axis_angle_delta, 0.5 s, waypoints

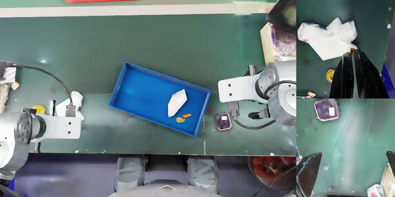R 240 -201 101, -4 0 -100, 100 6 -4, 81. L 167 270 72, 4 -9 -100, -100 3 -4, 2. Camera 148 7 700, 14 6 -99, 1 -100 -6

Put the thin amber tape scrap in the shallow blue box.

right position: 0.0 0.0 0.0; rotation: -0.11 -0.19 0.98 0.1; gripper: 8.2
left position: 6.1 -11.9 0.6; rotation: -0.59 0.02 -0.81 16.8; gripper: 0.0
